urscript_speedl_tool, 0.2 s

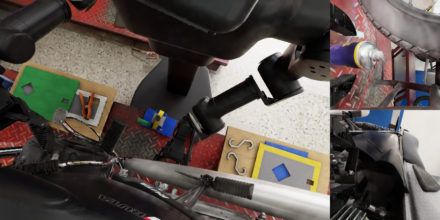R -248 368 -35, 63 -15 -76, -77 -16 -61, 77. L -9 834 -136, -35 37 -86, -93 1 38, 80. Camera 926, 0 99 17, 100 0 0

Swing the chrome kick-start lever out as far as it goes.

speedl(in_tool([0.023, -0.084, -0.023, 0.22, 0.01, -0.01]), a=5) # right
rq_move(73) # right
speedl(in_tool([0.006, -0.011, -0.188, 0.02, -0.07, -0.02]), a=5) # left
rq_move(58) # left
